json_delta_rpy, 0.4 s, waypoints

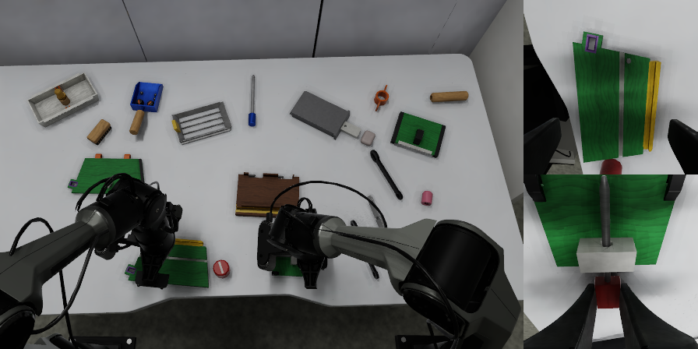R 195 -100 20, 0 -24 -97, 100 -5 1, 19. L 192 188 63, -10 1 -100, 99 -10 -10, 100. Camera 9 2 853, 40 0 -92, -1 -100 -1

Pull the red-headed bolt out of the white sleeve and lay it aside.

{"right": {"position": {"x": -2.7, "y": -42.3, "z": -0.1}, "rotation": {"roll": -0.7, "pitch": 0.6, "yaw": -0.4}, "grip": 0.00}, "left": {"position": {"x": 0.0, "y": 0.1, "z": 0.0}}}
